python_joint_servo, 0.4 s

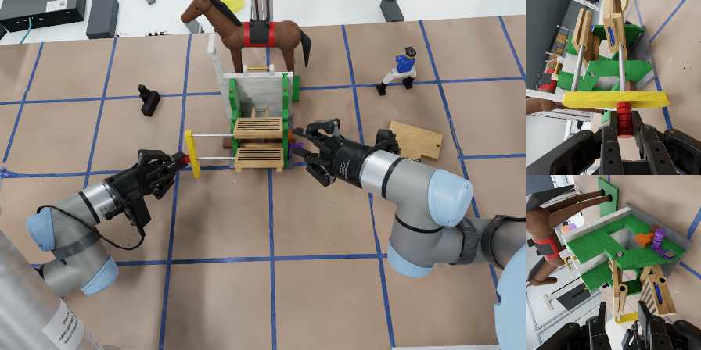R joints 88 -69 138 -214 -46 90, 519 -68 178, 60 68 -42, -59 2 -81, 39. L joints -65 -131 -141 40 22 120, 532 204 90, 61 -73 -30, -43 2 -90, 20. Camera 175 -20 791, 40 4 -91, -2 -100 -5
right.servo_j([1.543, -1.200, 2.401, -3.727, -0.799, 1.576])
right.gripper.move(0.039)
left.servo_j([-1.136, -2.286, -2.454, 0.705, 0.383, 2.093])
left.gripper.move(0.020)

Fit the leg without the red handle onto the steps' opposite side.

left.servo_j([-1.161, -2.303, -2.444, 0.759, 0.399, 2.043])
left.gripper.move(0.000)
